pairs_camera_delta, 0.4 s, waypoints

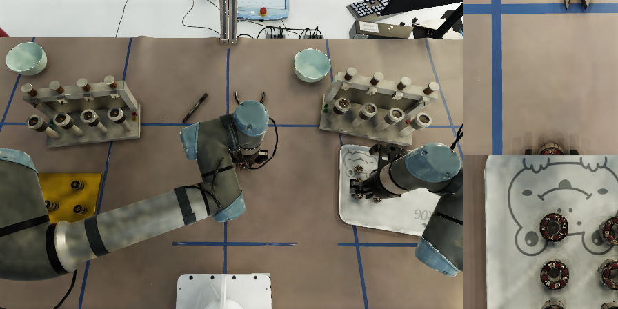R 400 122 782, 0 35 93, 98 17 -7, 39. L 39 29 826, -1 35 94, 100 1 0, 39. Camera 802, 0 -35 -93

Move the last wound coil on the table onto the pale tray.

R: position x=-21 y=-17 z=-35 rotation rx=+0.0 ry=-0.1 rz=-0.1 grip=+1 | L: position x=-18 y=-8 z=-37 rotation rx=+0.0 ry=+0.1 rz=+0.1 grip=+1
